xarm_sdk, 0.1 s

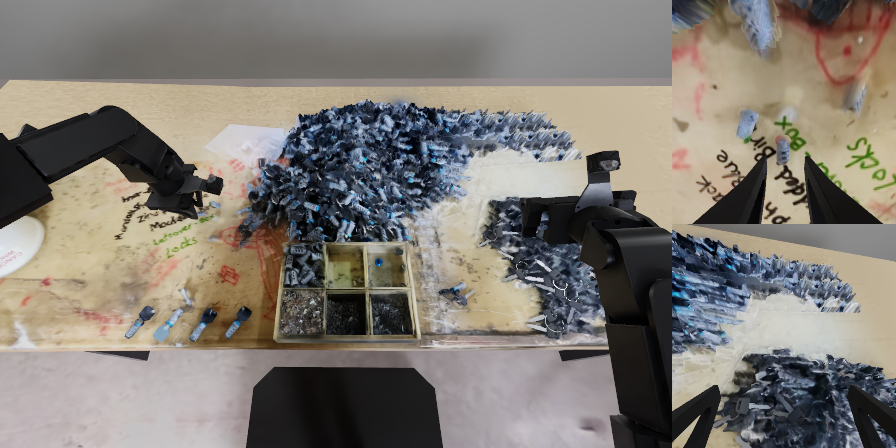R 511 -352 140, 82 -12 -56, -2 -98 18, 99. L 563 330 26, 0 -11 -99, -99 10 -1, 29. Base. Camera 217 23 567, 50 1 -87, 1 -100 0
right.set_servo_cartesian([510.5, -351.9, 139.8, 162.4, -54.0, 13.4])
right.set_gripper_position(843)
left.set_servo_cartesian([562.8, 330.5, 25.9, -179.5, -6.3, -95.9])
left.set_gripper_position(243)
base.move(0.0, 0.0, 0.0)

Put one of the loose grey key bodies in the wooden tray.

right.set_servo_cartesian([510.7, -351.7, 139.6, 162.4, -54.2, 13.4])
left.set_servo_cartesian([564.8, 331.1, 22.2, -179.2, -6.3, -95.9])
left.set_gripper_position(257)
